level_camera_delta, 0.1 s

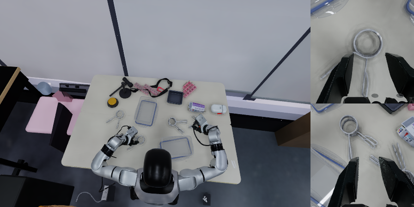R 256 1034 432, -46 71 53, 76 1 65, 29. L -122 1112 360, 52 81 27, 64 -16 -75, 47. Camera 1175, 0 87 49, 100 -1 0

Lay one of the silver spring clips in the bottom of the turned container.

R501500499500500501501 L491500506503520508493
